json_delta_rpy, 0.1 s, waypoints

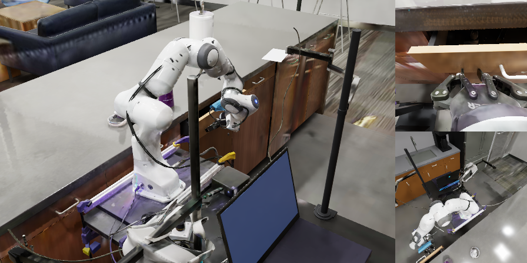R 592 114 -118, -3 74 -68, 100 0 -5, 45. Camera -980 -1005 1029, 68 52 -52, 61 -79 0

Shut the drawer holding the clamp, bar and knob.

{"arm": {"position": {"x": 12.9, "y": 75.5, "z": 29.3}, "rotation": {"roll": 4.3, "pitch": -2.8, "yaw": 0.1}, "grip": 0.52}}
